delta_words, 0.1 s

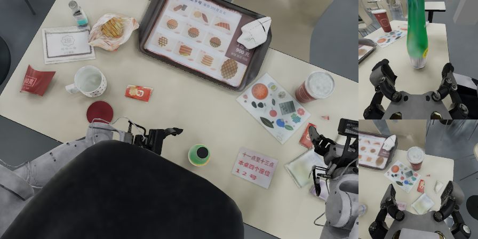R 416 827 107, 16 57 80, 98 -1 -19, 120. L 6 944 53, 98 17 -12, -12 0 -99, 120. Camera 1031, 0 99 16, 100 0 0

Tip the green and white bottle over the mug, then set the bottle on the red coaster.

L right 27 down 6 near 3 tipaway 0
